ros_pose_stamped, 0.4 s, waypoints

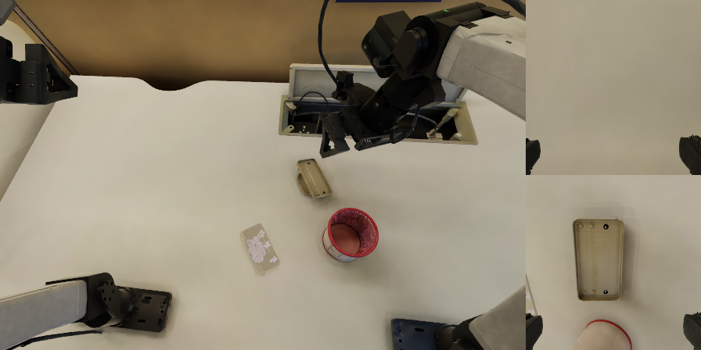R 327 -109 128, -9 34 -94, 42 -84 -34, 81. L 276 355 314, 47 -1 -88, 1 -100 2, 81. Camera 50 2 566, 42 9 -90, 10 -99 -5
right_pose: {position: {x: 0.3269, y: -0.1095, z: 0.1281}, orientation: {x: -0.959, y: -0.219, z: 0.007, w: 0.177}}
right_gripper: {position: 0.0812}
left_pose: {position: {x: 0.2762, y: 0.3551, z: 0.3140}, orientation: {x: 0.969, y: 0.010, z: 0.245, w: 0.008}}
left_gripper: {position: 0.0812}

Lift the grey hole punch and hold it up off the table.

right_pose: {position: {x: 0.3137, y: -0.0962, z: 0.1135}, orientation: {x: -0.956, y: -0.220, z: 0.047, w: 0.189}}
